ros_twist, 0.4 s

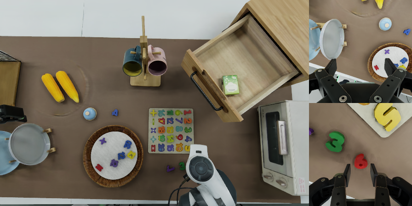R 293 -213 32, -22 -18 -96, 65 -76 0, 41. L 489 418 355, -10 1 -100, 35 -94 -4, 87. Camera 481 -15 859, 15 0 -99, 1 -100 0

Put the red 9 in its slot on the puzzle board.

right_twist: {linear: {x: -0.001, y: 0.000, z: -0.020}, angular: {x: 0.00, y: 0.00, z: 0.01}}
right_gripper: {position: 0.040}
left_twist: {linear: {x: 0.000, y: 0.000, z: 0.000}, angular: {x: 0.00, y: 0.00, z: 0.00}}
left_gripper: {position: 0.088}
